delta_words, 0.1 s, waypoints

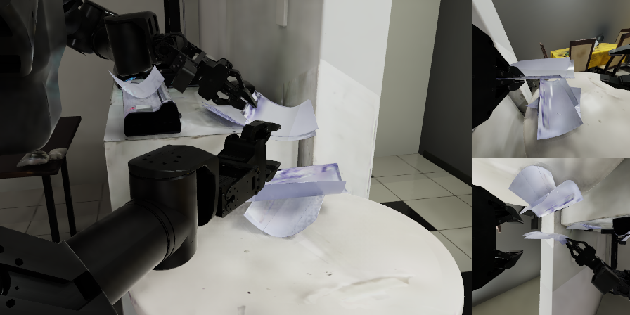R 63 255 748, 51 -1 86, -1 -100 -1, 61. L 31 237 972, 81 59 -3, -58 80 13, 4. Camera 462, 0 35 94, 100 0 0

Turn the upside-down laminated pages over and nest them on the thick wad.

R left 16 down 1 near 34 tipaway 0 open 9 L left 26 down 15 away 18 ccw 5 tipleft 1 close 4
